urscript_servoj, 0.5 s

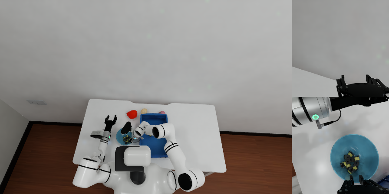R joints 108 114 -19 53 -34 22 -9, 322 99 97, 10 26 -96, 91 -40 -1, 20. L joints -14 -120 118 19 -33 60 -27, 473 277 153, 100 -7 -6, -4 -93 36, 62. Camera -112 -36 1417, 53 4 -84, 8 -100 1
servoj([1.8765, 1.9928, -0.3354, 0.9166, -0.5941, 0.3759, -0.1645]) # right
rq_move(173) # right
servoj([-0.2432, -2.0889, 2.0578, 0.3238, -0.5706, 1.0543, -0.4728]) # left
rq_move(0) # left

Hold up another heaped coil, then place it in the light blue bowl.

servoj([1.8393, 1.7805, -0.3586, 1.1273, -0.6668, 0.3091, -0.2824]) # right
rq_move(145) # right
